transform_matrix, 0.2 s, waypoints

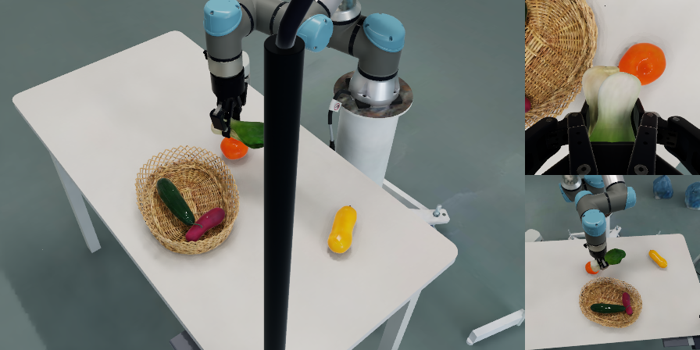R 469 257 146, -1 0 -100, -60 -80 1, 48. Camera 572 1229 1012, -13 -67 -73, -98 18 0
matrix: 0.803 -0.595 -0.009 0.469 -0.595 -0.804 0.000 0.257 -0.007 0.005 -1.000 0.146; gripper: 0.048

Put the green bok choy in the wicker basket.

matrix: 0.802 -0.598 -0.007 0.471 -0.598 -0.802 0.000 0.258 -0.006 0.004 -1.000 0.147; gripper: 0.009
